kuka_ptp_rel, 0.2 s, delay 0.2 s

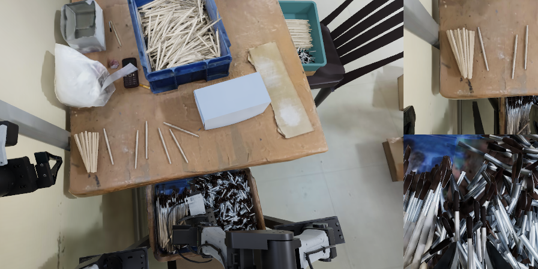R joints 81 133 59 -8 25 69, 126 34 -137, 44 6 -89, 17 -99 1, 23. L joints 14 78 98 -84 6 12, 278 359 294, 45 -1 -89, 0 -100 1, 96. Camera 150 12 760, 29 -4 -96, -15 -99 0

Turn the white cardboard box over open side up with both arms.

R: PTP_REL {A1 -0.77, A2 -6.60, A3 -2.43, A4 -3.61, A5 -0.12, A6 -0.90}
R: GRIP(83.6)
L: PTP_REL {A1 -1.57, A2 -1.64, A3 -3.66, A4 3.49, A5 1.01, A6 0.42}
L: GRIP(83.9)
